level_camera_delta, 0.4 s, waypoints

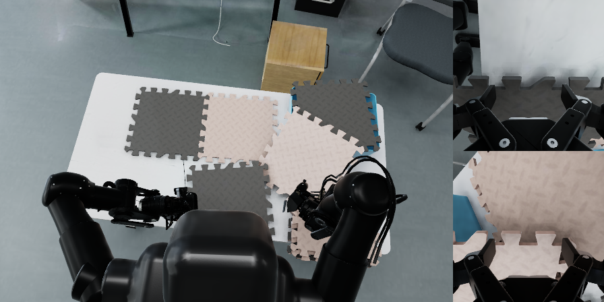R 344 1096 238, 37 87 32, -48 47 -74, 87. L -109 1185 232, 27 95 16, -8 -14 99, 88. Camera 1219, 2 93 36, 100 -2 0

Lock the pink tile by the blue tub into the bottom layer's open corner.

R510513502500500500499 L498514502501500499500
